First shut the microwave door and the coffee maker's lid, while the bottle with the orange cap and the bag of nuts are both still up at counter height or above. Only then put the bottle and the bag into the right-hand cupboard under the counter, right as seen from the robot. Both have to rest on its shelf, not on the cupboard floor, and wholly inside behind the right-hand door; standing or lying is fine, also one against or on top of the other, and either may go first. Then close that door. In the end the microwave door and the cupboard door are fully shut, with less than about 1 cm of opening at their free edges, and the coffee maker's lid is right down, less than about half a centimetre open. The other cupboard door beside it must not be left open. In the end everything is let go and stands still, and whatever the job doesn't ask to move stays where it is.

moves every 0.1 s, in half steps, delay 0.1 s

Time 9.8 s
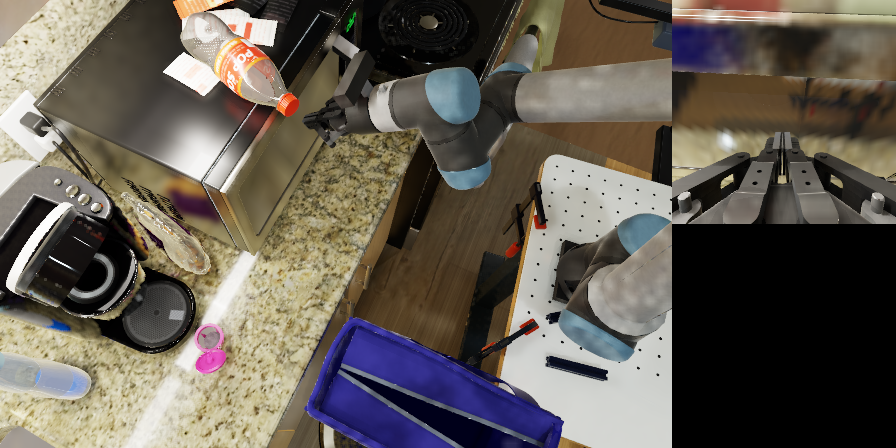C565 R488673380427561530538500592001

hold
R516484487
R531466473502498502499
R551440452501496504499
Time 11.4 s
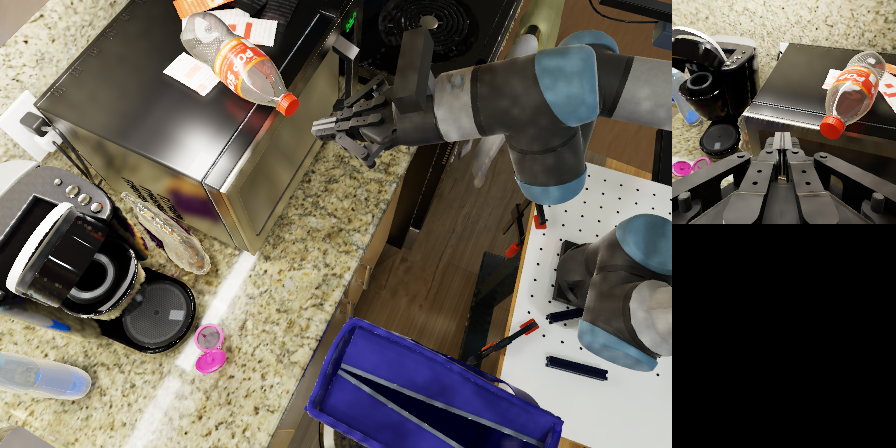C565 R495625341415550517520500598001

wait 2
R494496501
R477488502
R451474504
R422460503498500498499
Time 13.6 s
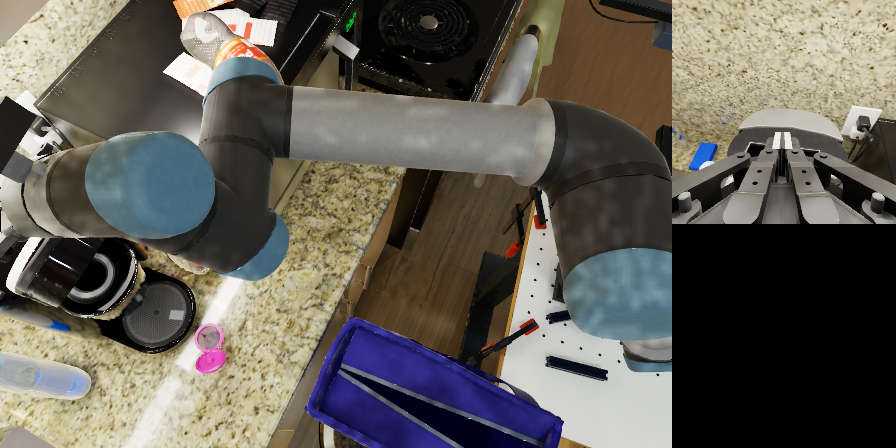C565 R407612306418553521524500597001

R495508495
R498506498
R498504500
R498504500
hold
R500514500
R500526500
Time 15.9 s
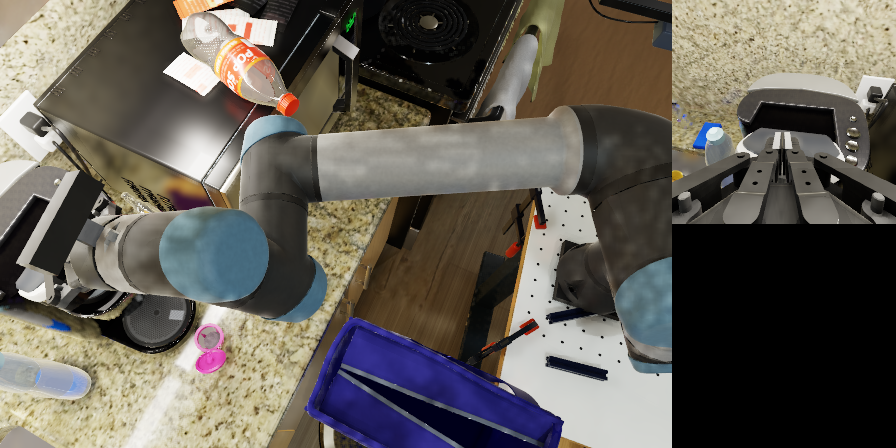C565 R418628299417552521524500597001

R524516490503500507499
R524518492503500509499
R522516491502500511499
R522518491502500511499
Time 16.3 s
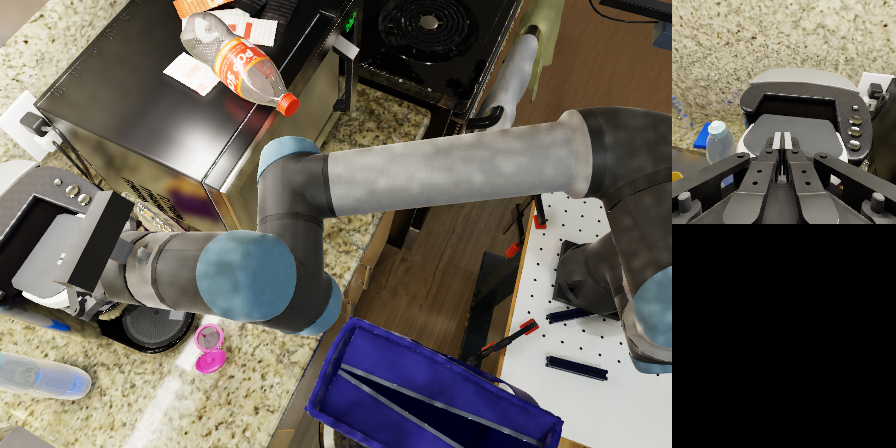C565 R422632297415548521524500597001

R520520491502500512499
R517518495502500511499
R515516494502500511499
R515518494504500511499
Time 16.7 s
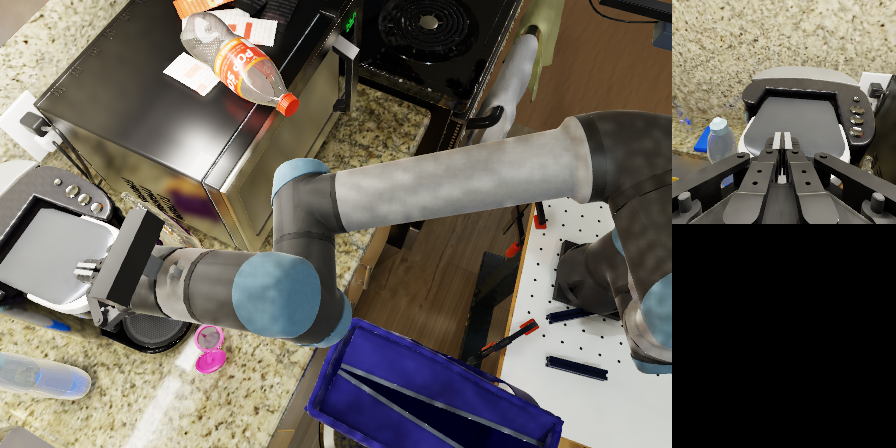C565 R424635296412542522525500597001

R515522494503500509499
R511522496503500507499
R507518497
R506516499
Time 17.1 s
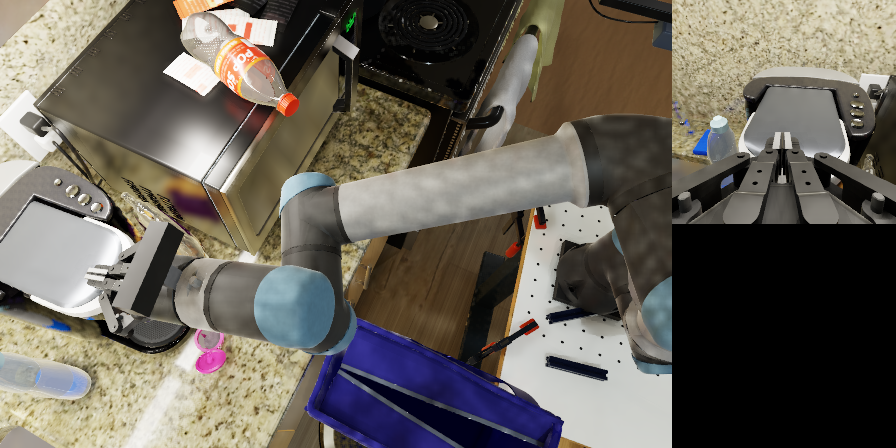C565 R426638295410537523525500597001

R506514499
R504512499
R504508501
R502506500
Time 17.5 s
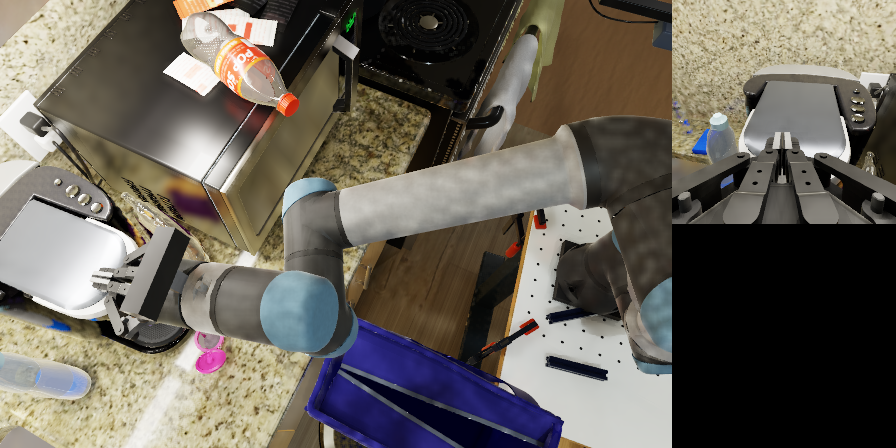C565 R427639295410537523525500597001

R500486500500500498514
R498466502500500498505
R521446506498500489517
R547436508495502481506
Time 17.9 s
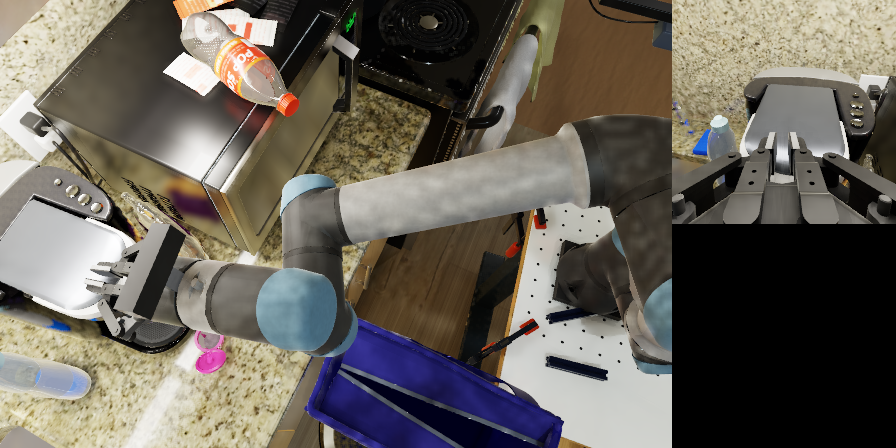C565 R427635295411539523525500597007

R577432511492504472525
R587438512491504468515
R595440514489504468527
R595442514489504466516
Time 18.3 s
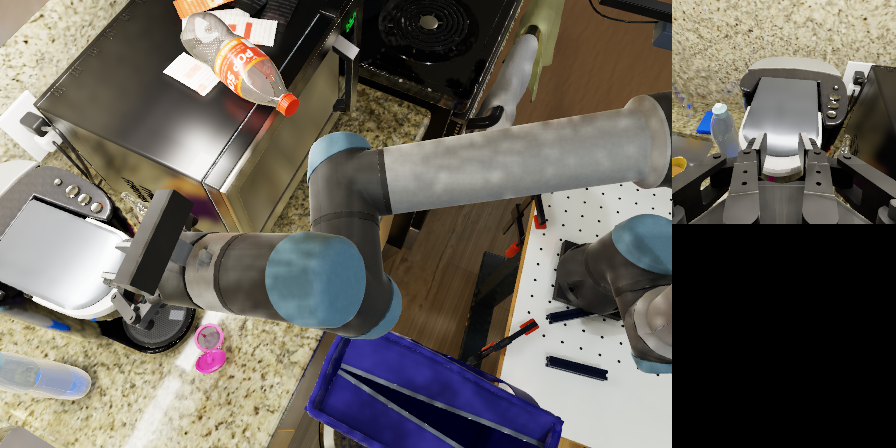C565 R441625297421557522527500596032

R561458510493504479513
R527474507497502491500
R502490502
R502492502
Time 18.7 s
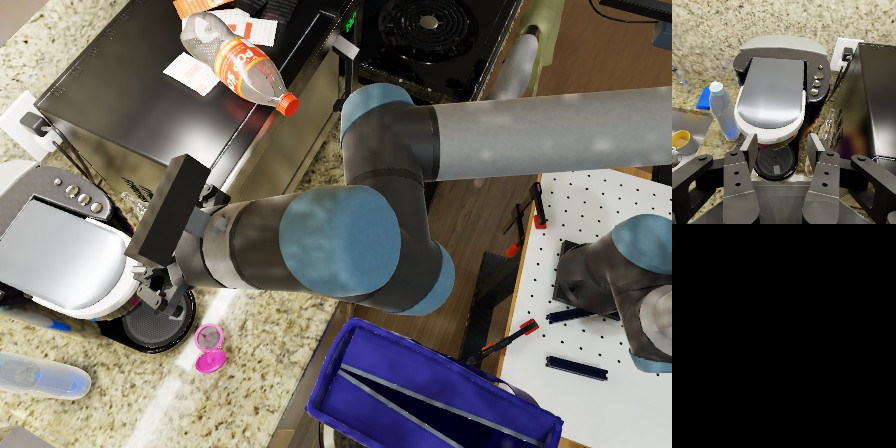C565 R449621298427565522528500596045

R502494502
R502494502
R502496502
hold
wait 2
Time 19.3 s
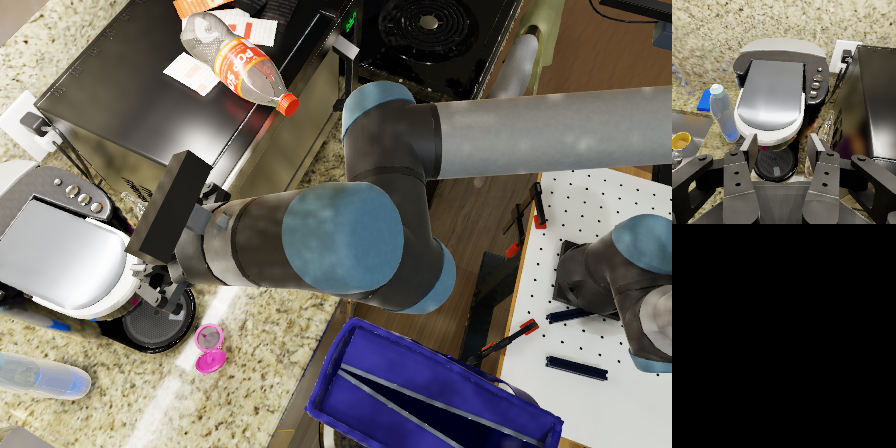C565 R449620298426564522528500596045

hold
R504506503
R509522508496506499500
R520544515490514498500
R533570524483522495500
R547592532479528494500
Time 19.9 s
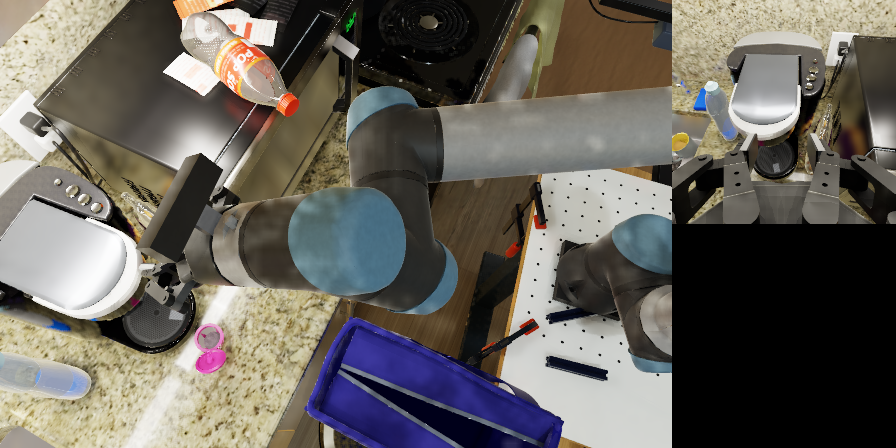C565 R452626300429566523535505594045

R563612539475534494500
R576626543472542495500
R592638546470546495500
R606646548470552495500
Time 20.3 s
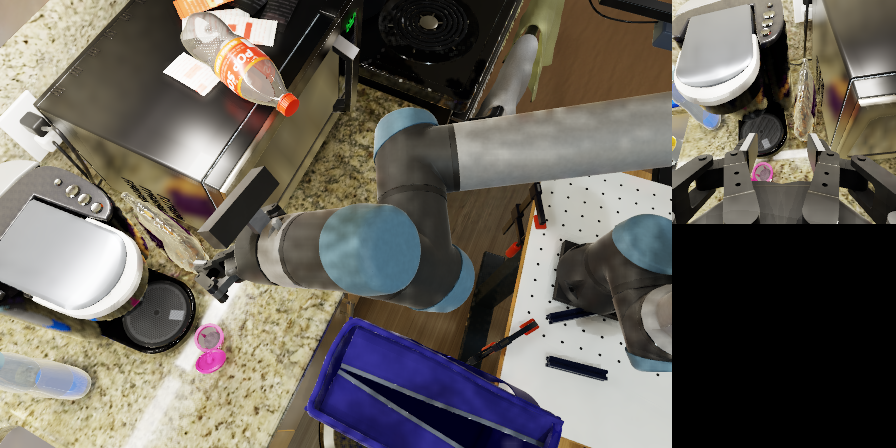C565 R464648307437573527556518581045

R622654549470554495500
R632654548470558497500
R644654546472558497500
R653648542474560498500
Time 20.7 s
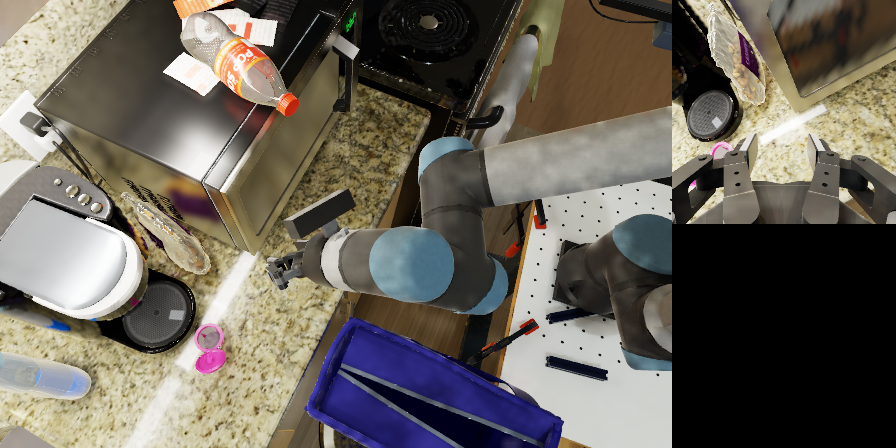C565 R487676316449580533580529552045

R660640537476560498500
R661632533478558498500
R658620528482556499500
R650606523486552500500
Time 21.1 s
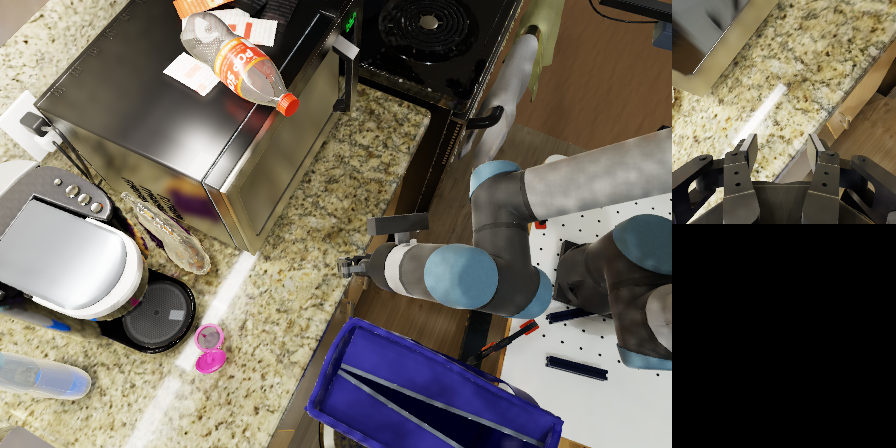C565 R516700322463585537593533516045

R641592517488548500500
R623576514490540500500
R604562509492532501500
R578544507496524501500
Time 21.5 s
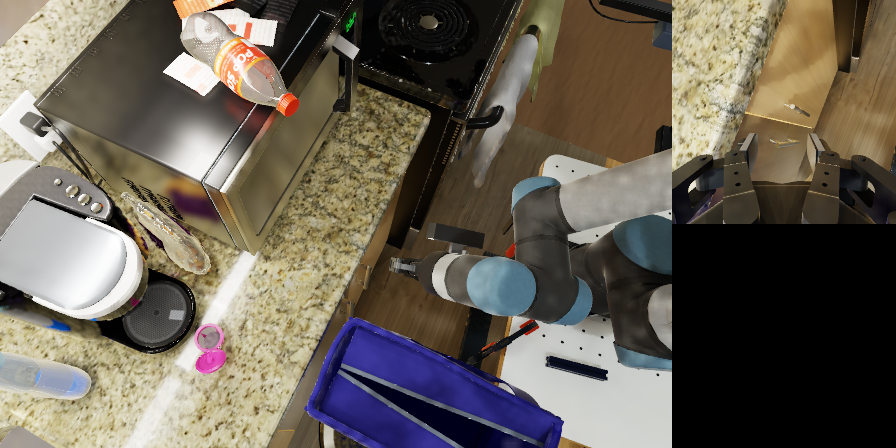C565 R539714324473588539594533489045

R548528504498516500500
R520512503500508500500
R506504501
R504502501
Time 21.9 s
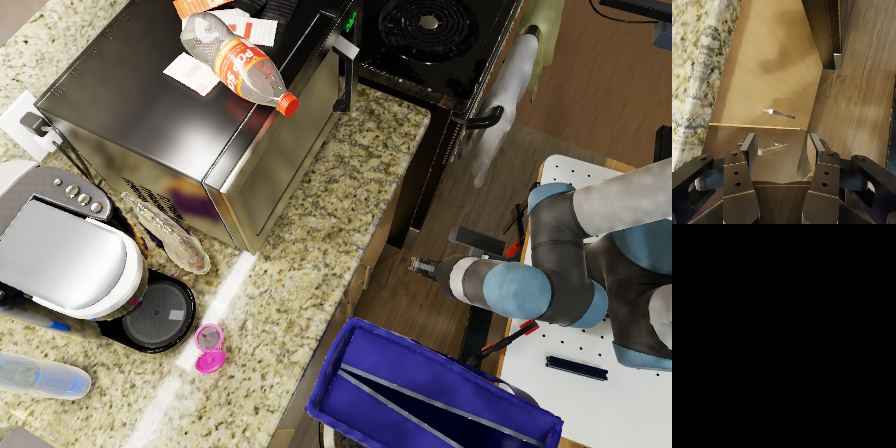C565 R545717325475588540592534482045

R504502501
R502502500
R502504500
hold
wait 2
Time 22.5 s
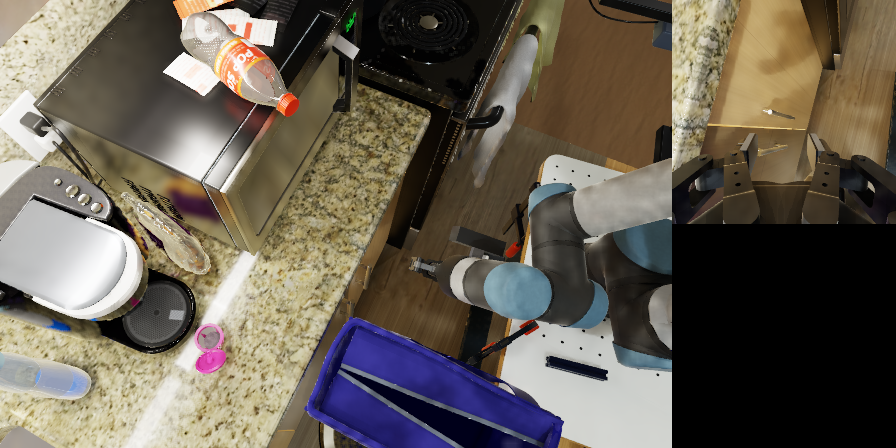C565 R545718325476588541592534482045

hold
R496506501498504502500
R487520506491514505500
R471542514480530511500
R458564521471546515500
R446580530464560520500
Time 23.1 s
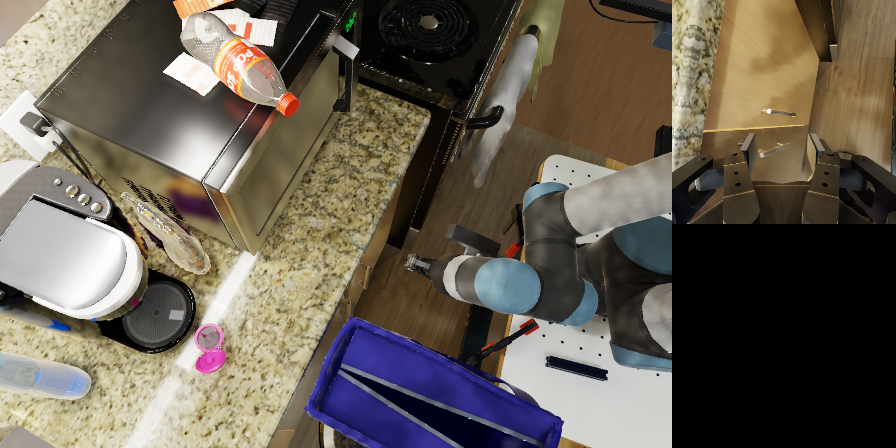C565 R542724327477591535587536465045

R445590536462568522500
R446596542460572524500
R452598543460572524500
R459592542462568520500
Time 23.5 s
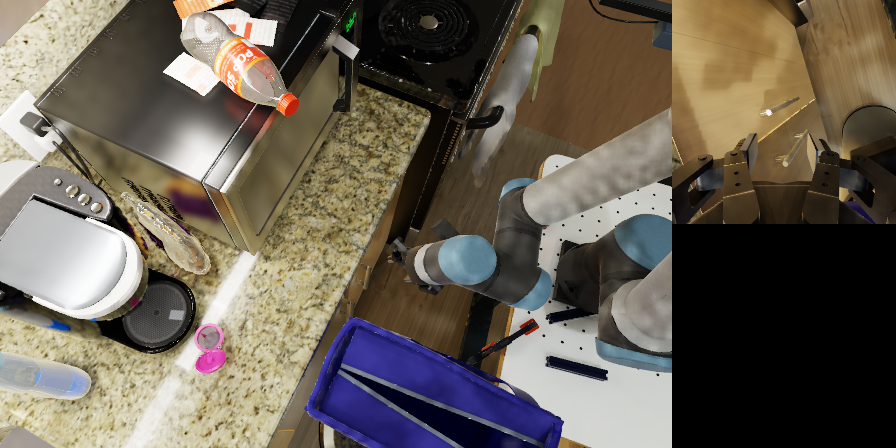C565 R533742333477595522557532424045

R468580535467560517500
R477560529473546514500
R485538520482530509500
R490516511493514505500
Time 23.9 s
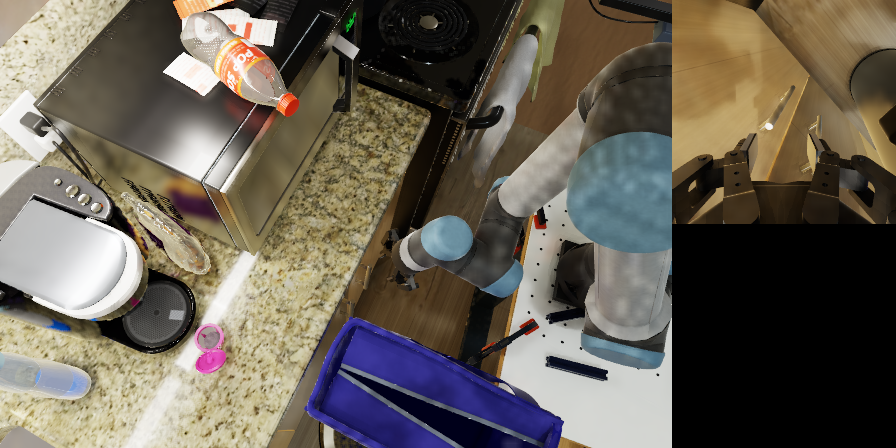C565 R529754338474596513528520406045

R493504505
R495498503
R496498501
R496498501
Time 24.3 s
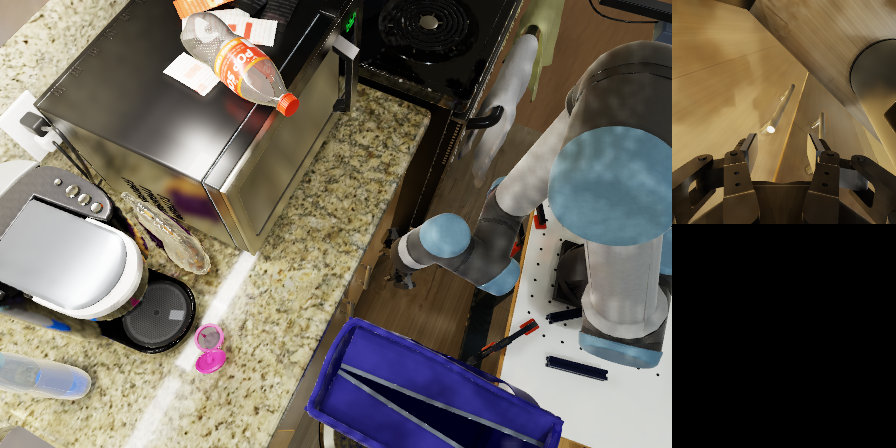C565 R529754339474596513526520406045

R496498501
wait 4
R493510503
R489522504
R487532506
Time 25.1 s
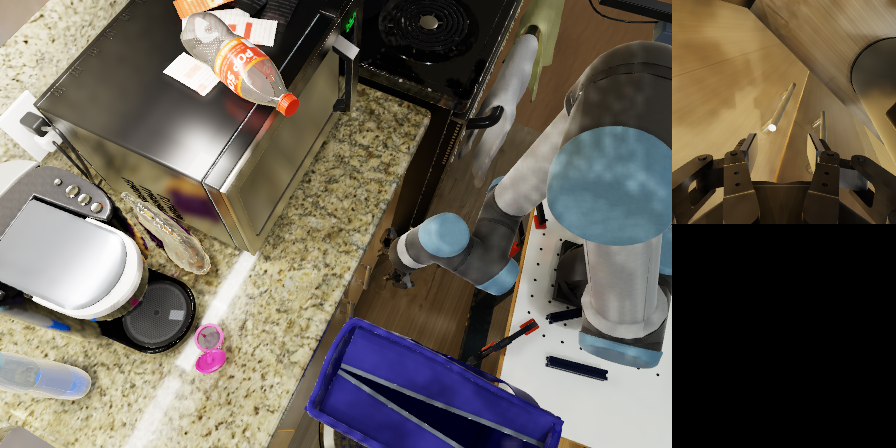C565 R528756339474596513526520406045

R489532504
R487530504
R489526504
R489526504
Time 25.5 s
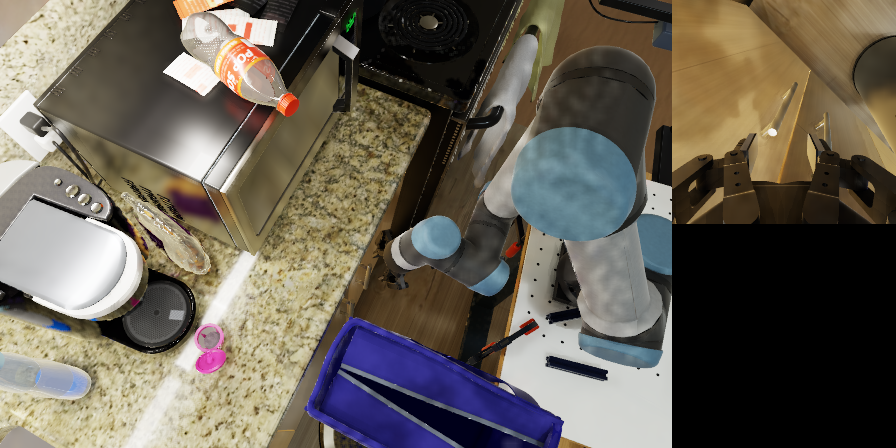C565 R525761340474596513526520406045

R491528505
R487532504
R487534504
R489528502
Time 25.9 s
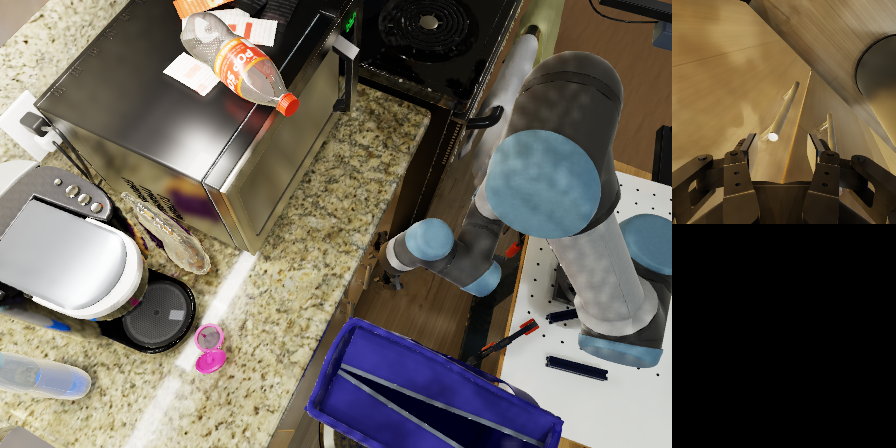C565 R523766341474596513526520406045

R493526503
R494524501
R496526501
R496526501
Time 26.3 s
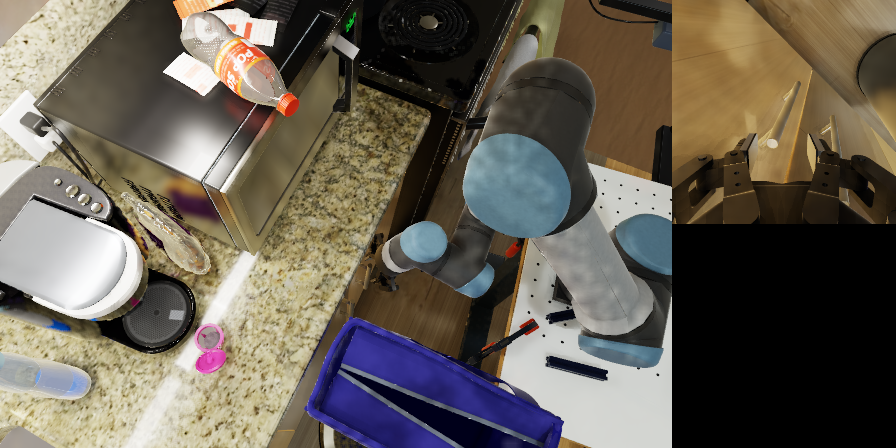C565 R522770342474596513526520406045

R496526501
R496526501
R498516498
R501508494
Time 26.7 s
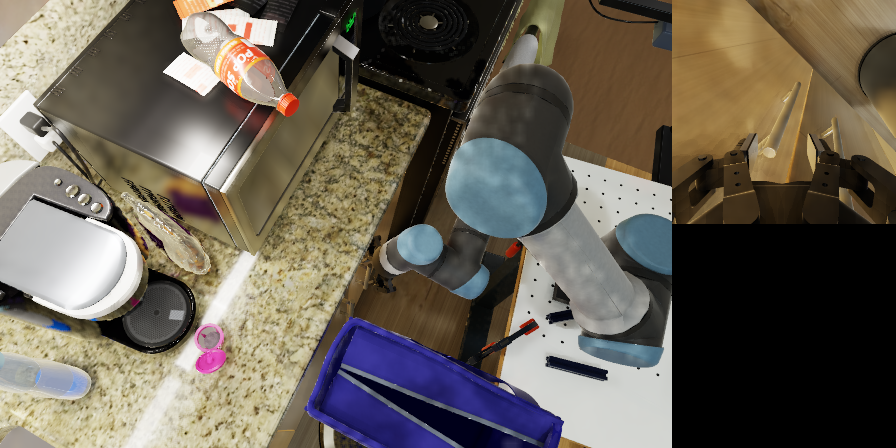C565 R521774342474596513526520406045

R503502492
R503504492
R505504493
R506504491
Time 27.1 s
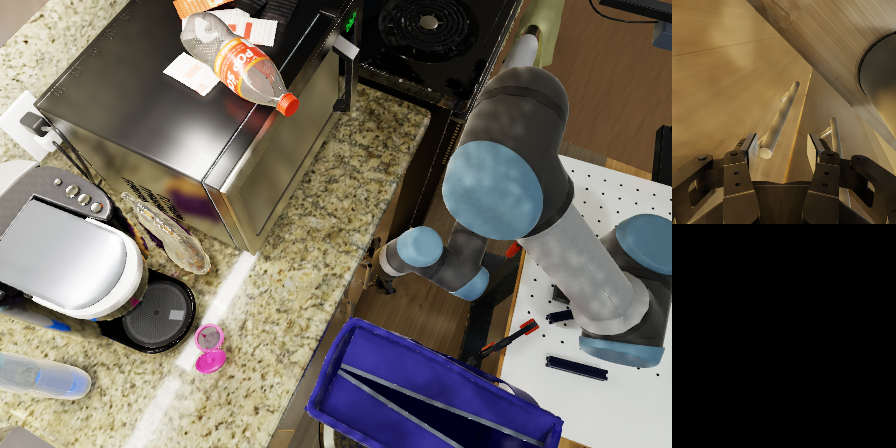C565 R521774341474596513526520406045

R510502491500498500500
R513504492
R522504491500494498500
R526504490498492498500
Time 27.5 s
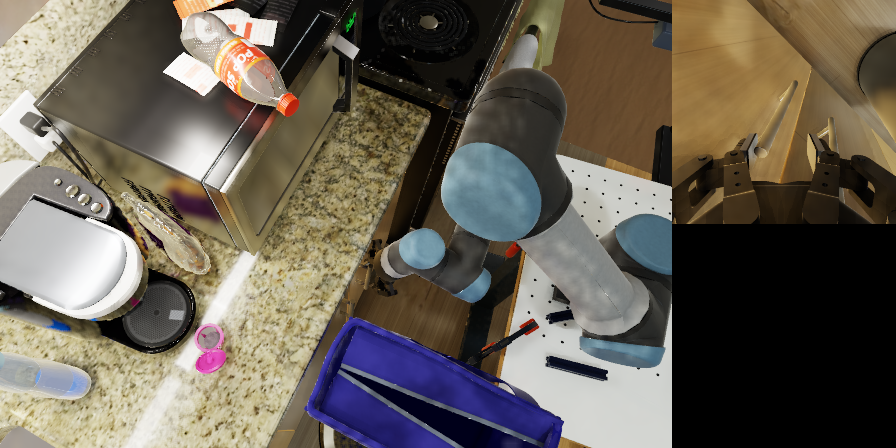C565 R522774340473595513527520406045

R535504487498490498500
R536502488498490500500
R530502491500494498500
R530502493500492498500
